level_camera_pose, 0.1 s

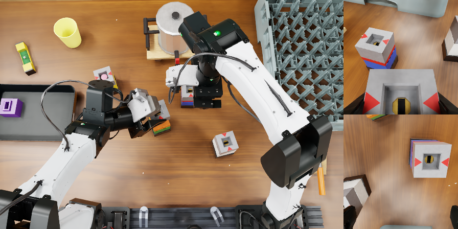R 77 716 294, -4 100 -1, -3 1 100, 91. L -43 762 249, 81 50 31, 35 1 -94, 52. Camera 898, -1 95 30, 100 1 0
R519679323496600499497501600091 L489691312581550531535501406052

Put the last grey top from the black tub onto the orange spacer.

L488699309581552528535497406042
